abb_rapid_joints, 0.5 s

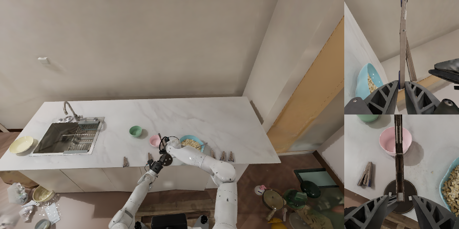R joints 1 -67 -5 -74 127 41 -44, 603 -5 185, 49 19 -85, 34 -94 -2, 31. L joints 57 -75 -46 -50 -98 2 -40, 599 0 124, 75 -63 23, -41 -15 90, 7. Camera -65 -10 1250, 69 -4 -72, -8 -100 -2
T_ROB_R: MoveAbsJ [0.6,-67.3,-5.4,-73.7,127.2,40.6,-44.2], vmax, fine, tool0;
T_ROB_R: g_MoveTo 30.9;
T_ROB_L: MoveAbsJ [57.2,-74.9,-46.1,-50.0,-98.5,2.4,-39.9], vmax, fine, tool0;
T_ROB_L: g_MoveTo 7.3;

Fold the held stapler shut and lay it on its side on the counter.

T_ROB_R: MoveAbsJ [0.8,-74.9,-5.6,-59.6,116.7,38.5,-32.6], vmax, fine, tool0;
T_ROB_R: g_MoveTo 31.0;
T_ROB_L: g_MoveTo 0.0;
